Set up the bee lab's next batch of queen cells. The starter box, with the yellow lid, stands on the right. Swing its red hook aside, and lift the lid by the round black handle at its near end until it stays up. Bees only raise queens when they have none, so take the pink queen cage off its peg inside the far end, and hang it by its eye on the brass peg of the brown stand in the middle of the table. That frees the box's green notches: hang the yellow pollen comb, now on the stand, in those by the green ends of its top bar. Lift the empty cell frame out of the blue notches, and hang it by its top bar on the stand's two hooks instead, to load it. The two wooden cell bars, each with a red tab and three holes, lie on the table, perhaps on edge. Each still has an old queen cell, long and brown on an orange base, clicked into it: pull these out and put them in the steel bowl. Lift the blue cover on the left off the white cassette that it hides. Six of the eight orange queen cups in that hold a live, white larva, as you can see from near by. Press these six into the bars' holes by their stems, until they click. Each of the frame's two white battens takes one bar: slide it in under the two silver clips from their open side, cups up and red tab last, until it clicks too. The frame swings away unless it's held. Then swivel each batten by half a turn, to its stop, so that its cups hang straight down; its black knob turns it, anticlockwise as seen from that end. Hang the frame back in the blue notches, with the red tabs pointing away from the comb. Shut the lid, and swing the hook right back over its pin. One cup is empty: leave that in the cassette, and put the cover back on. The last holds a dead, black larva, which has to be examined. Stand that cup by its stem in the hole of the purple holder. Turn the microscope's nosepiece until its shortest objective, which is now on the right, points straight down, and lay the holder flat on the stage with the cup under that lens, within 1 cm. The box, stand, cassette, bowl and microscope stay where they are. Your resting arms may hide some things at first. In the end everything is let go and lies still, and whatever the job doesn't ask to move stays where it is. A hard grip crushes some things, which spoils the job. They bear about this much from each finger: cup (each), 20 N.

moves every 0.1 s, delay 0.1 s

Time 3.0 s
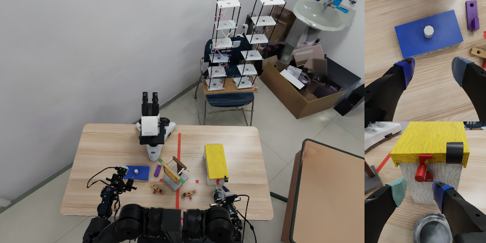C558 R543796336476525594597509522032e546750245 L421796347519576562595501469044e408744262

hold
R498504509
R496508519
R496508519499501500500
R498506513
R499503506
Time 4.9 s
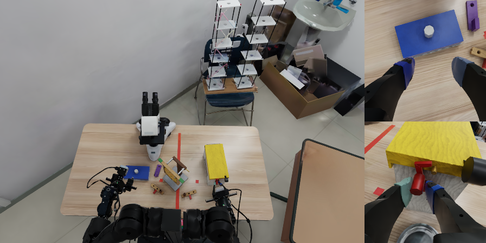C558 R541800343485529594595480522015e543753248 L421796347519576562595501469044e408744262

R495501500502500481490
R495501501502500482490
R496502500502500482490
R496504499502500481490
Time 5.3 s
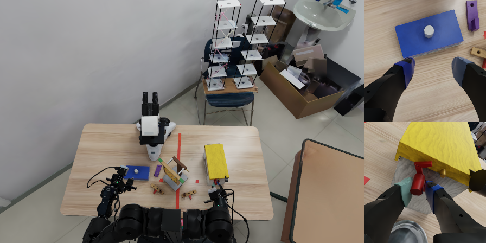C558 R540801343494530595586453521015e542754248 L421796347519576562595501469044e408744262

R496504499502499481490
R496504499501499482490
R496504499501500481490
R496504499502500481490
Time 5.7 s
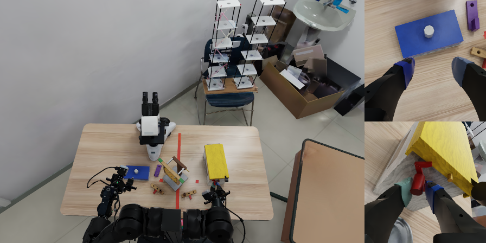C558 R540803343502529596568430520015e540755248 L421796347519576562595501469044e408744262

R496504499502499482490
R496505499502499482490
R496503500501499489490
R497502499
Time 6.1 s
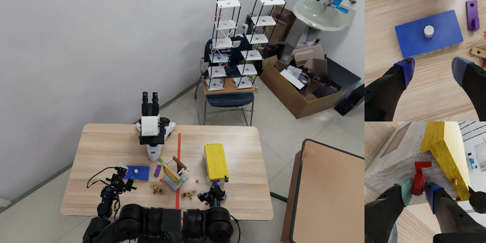C558 R540804343510525596548414518015e538756249 L421796347519576562595501469044e408744262

R497501499499499501515
R497501500499499501515
R497501500500499501511
hold
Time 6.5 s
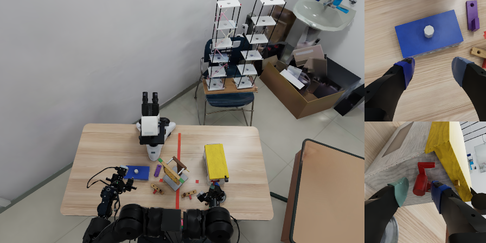C558 R539805343509526596547414519028e538756249 L421796347519576562595501469044e408744262

hold
hold
hold
R500496487
R499492474
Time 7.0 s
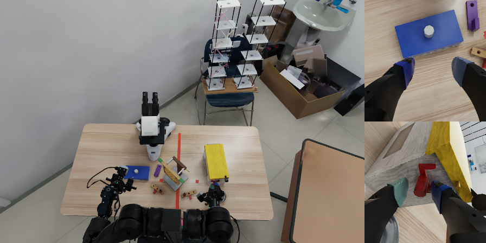C558 R539804342509525596547414518028e538756249 L421796347519576562595501469044e408744262

R502492476498501507500e495485478
R506491486497503514500e497488484
R511488493498504517500
R510488493498503517500
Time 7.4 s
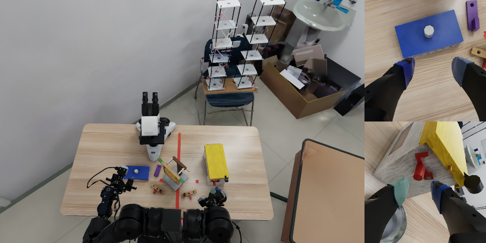C558 R539801335508528596560422518028e537751242 L421796347519576562595501469044e408744262

R513489494498502516500
R513488496498502516500
R514488497498502516507
R513487498498502516507
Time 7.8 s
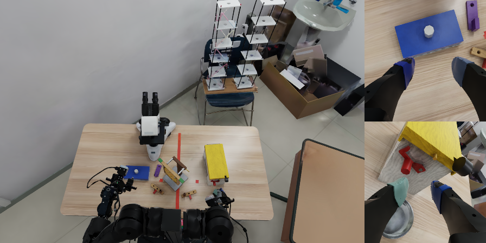C558 R543797332504533594579441517030e540747239 L421796347519576562595501469044e408744262

R514488500498503516500
R513488502498503516500
R513490503497502516500
R513491503497502516500
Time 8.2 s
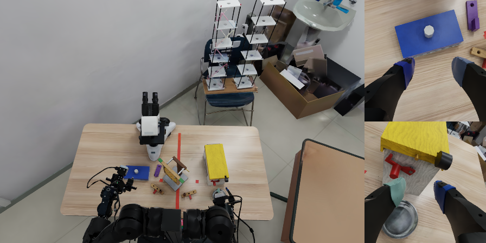C558 R548793333500535594592464513035e542744238 L421796347519576562595501469044e408744262

R511490506498503516500
R509490508498503516500
R507492508498502513500
R506493507499501511500
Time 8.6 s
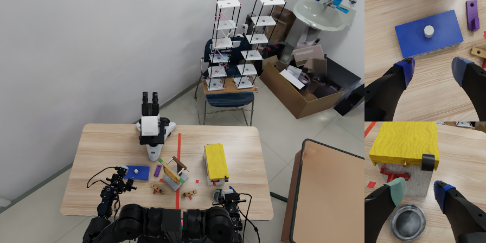C558 R552790334496538592599489509035e545744238 L421796347519576562595501469044e408744262

R505495507499501511500
R504497504499500505500
R503499502
hold
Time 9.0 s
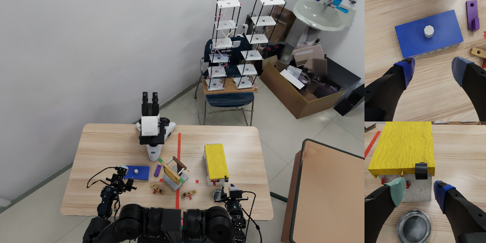C558 R553788336493538592600501507035e546745240 L421796347519576562595501469044e408744262

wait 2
R500504510
R500508520
R498508521
R500507515
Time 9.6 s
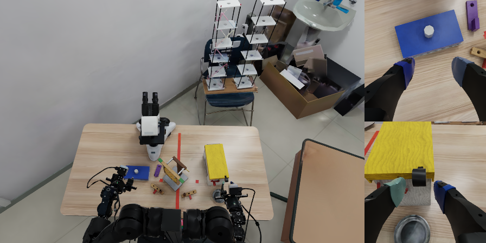C558 R553790341492538592600501508035e547747243 L421796347519576562595501469044e408744262

R500504507
R500501502
R500501500499499500474
R500501500500499500474
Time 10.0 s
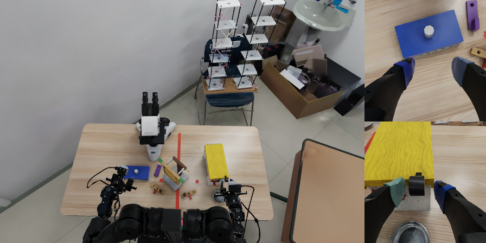C558 R553791344492538592600501508029e547749245 L421796347519576562595501469044e408744262

R500501500500500499486
R500501500500500499494
R500500500500500500494
R500500500500500500494
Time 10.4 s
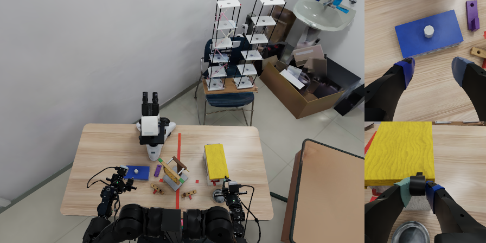C558 R553791344491538592600501509016e548749245 L421796347519576562595501469044e408744262

R500491501
R500481503
R499469505
R499463506
R499458510
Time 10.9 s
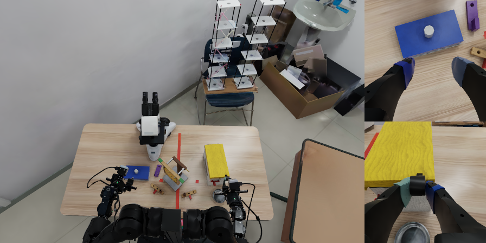C558 R553785345492540591600501509016e549748245 L421796347519576562595501469044e408744262

R498457513
R498457517
R498457520503500500490
R497457524504499500490
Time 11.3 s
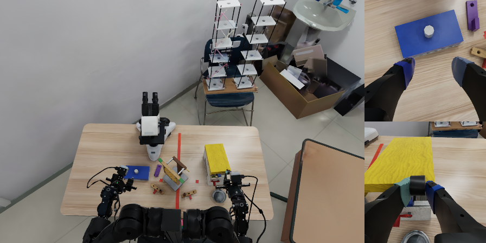C558 R553771349492541591600501508016e553747247 L421796347519576562595501469044e408744262

R496460526503499500490
R496464528
R497467529
R497471531
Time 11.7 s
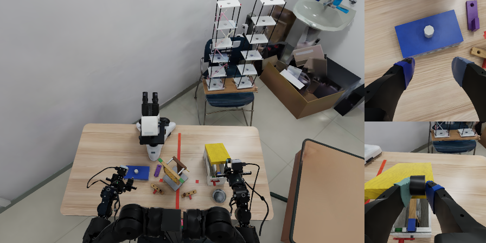C558 R552757359492539592600501508016e559749258 L421796347519576562595501469044e408744262

R497472533
R497476533
R497479533
R498486523
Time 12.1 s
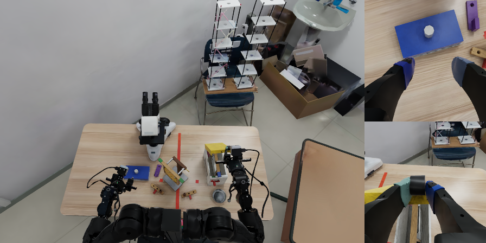C558 R551747372492538592600501508016e565748274 L421796347519576562595501469044e408744262

R498488523
R496487530
R497489523
R497491525
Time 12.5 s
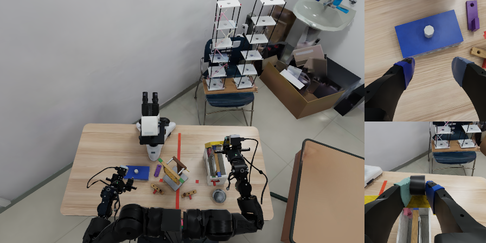C558 R550743382492539592600501509016e566746286 L421796347519576562595501469044e408744262

R496491532
R497493525
R497495525
R496496532
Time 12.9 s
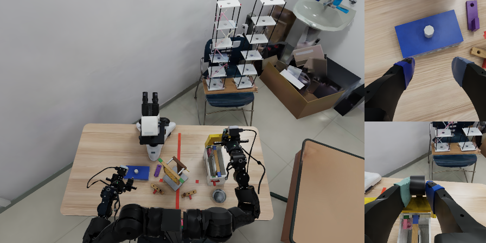C558 R549741392492539592600501509016e564745296 L421796347519576562595501469044e408744262

R497497525
R497500523
R497501528
R498501520
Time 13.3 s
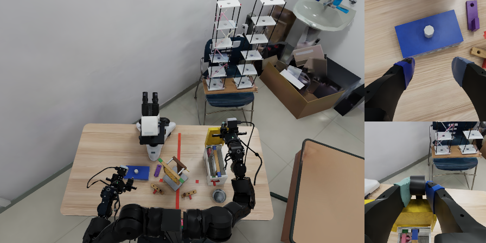C558 R548740403492539592600501509016e560744305 L421796347519576562595501469044e408744262

R498502517
R497503518
R498502514
R499500506
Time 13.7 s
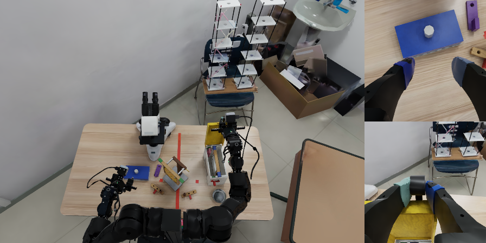C558 R548741410492539592600501509016e557742311 L421796347519576562595501469044e408744262

R499500501
R499499500501500500518
R499499500501500500518
R498499501501499500513
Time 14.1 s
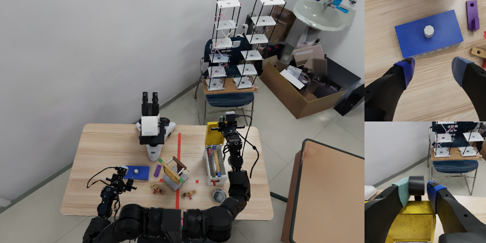C558 R548741411493539592600500508025e556742312 L421796347519576562595501469044e408744262

R497500500
R497499500
R497500500
R497500500
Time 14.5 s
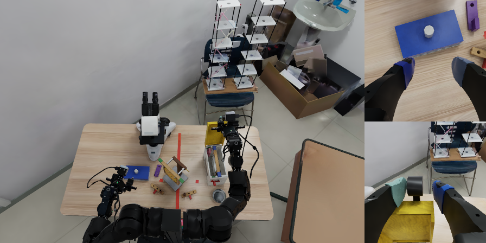C558 R548741411493538592600500508032e556742311 L421796347519576562595501469044e408744262

R499498494
R500496489
R502496488
R506499490
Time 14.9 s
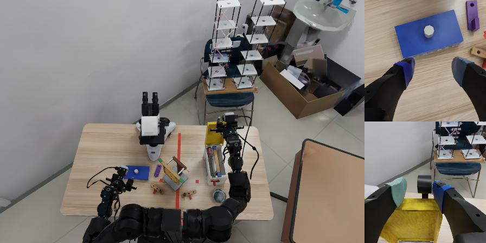C558 R546740408490537592599501511032e557742310 L421796347519576562595501469044e408744262

R507498492
R507498493
R508497493
R508498492499503500500
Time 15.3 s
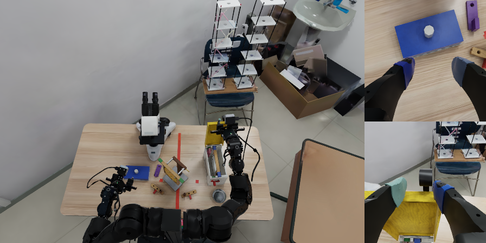C558 R546739405489537592599501511033e558743308 L421796347519576562595501469044e408744262

R507499494499503500500
R506500497
R506501499
R507500499
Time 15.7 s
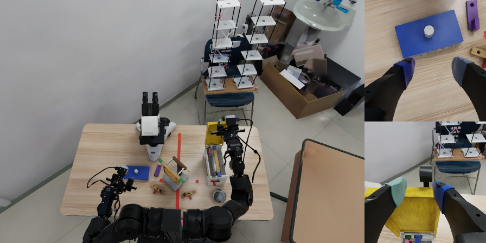C558 R546738404490537592599502511033e559743307 L421796347519576562595501469044e408744262

R507500499
R507500499
R505501500
R502501500
hold
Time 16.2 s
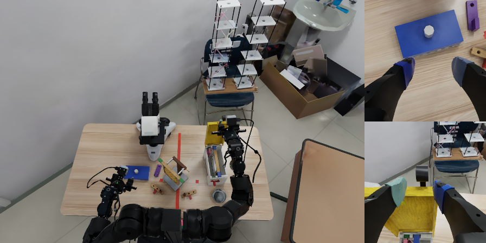C558 R548738404491538592600501509033e559744306 L421796347519576562595501469044e408744262

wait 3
R495502491498500499500
R489504482497501499500
R483510477496500498495
R481518476495500498495
R488514485496500499500
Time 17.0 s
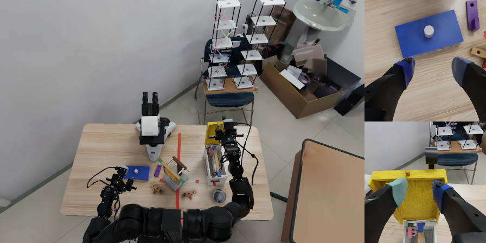C558 R544741397494543590600500507030e560745303 L421796347519576562595501469044e408744262

R488519489496499499500
R487526489496499499500
R485528489496498500500
R487529492497499501491
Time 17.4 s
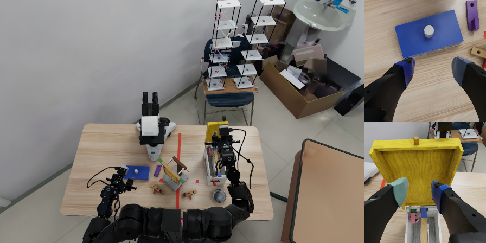C558 R541750392495549587600498506028e559748299 L421796347519576562595501469044e408744262

R490531494497500500491
R490532493496499500495
R492532494496499501500
R493535495497499501500
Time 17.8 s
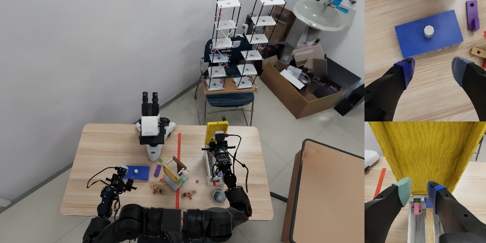C558 R538761389496552585600498506020e558752295 L421796347519576562595501469044e408744262

R492532495497499501500
R492533494497498501500
R493531495498498500500
R494532494497499500500
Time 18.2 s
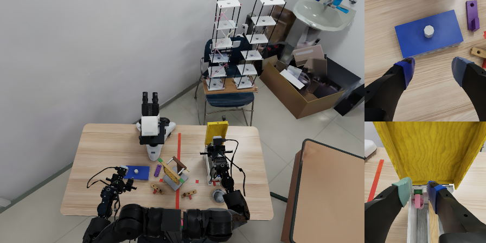C558 R537773387495555584600499507020e556754292 L421796347519576562595501469044e408744262

R494519496
R495515497499499501500
R495514497
R495516496498499501500
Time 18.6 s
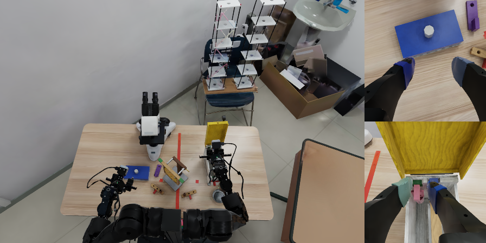C558 R536781386495556583600499506020e554756290 L421796347519576562595501469044e408744262

R495513497
R495509499
R495509498
R495509498
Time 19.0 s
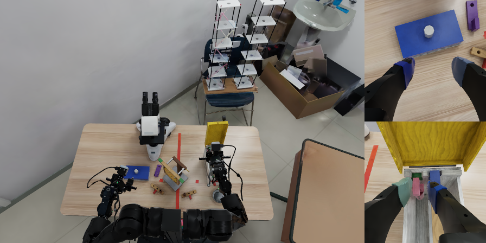C558 R536786385495557582600499506020e554757289 L421796347519576562595501469044e408744262

R495509498
R494509498499499501500
R494506498
R495503499
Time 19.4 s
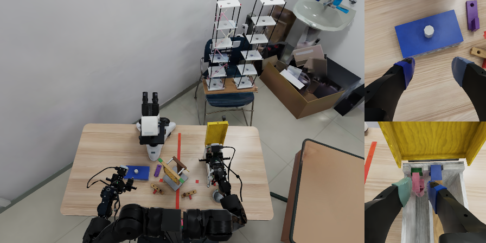C558 R536789384495558581600499506020e553757288 L421796347519576562595501469044e408744262

R496501500
R495501500
R495500500
R495500500
R497500500
